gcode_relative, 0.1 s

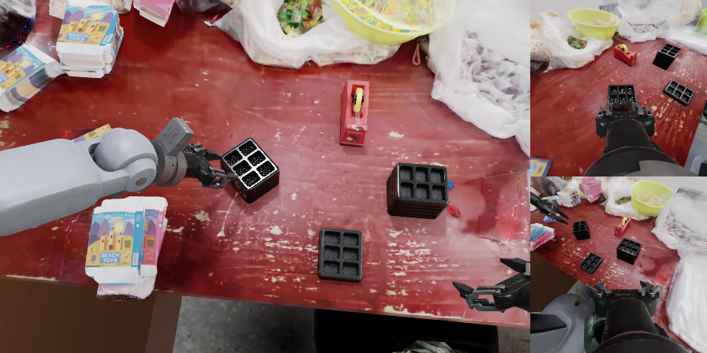R 363 -355 165, 50 29 -82, 49 -87 0, 101. L 556 129 113, 42 -45 -79, -73 -69 0, 58. Camera 101 5 1010, 44 4 -90, 10 -100 0

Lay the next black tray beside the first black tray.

T1 G91 G1 X0.0 Y0.0 Z0.0 A0.0 B0.0 C0.0 S101.8
T2 G91 G1 X3.2 Y-6.4 Z-8.3 A0.0 B0.0 C0.0 S57.8
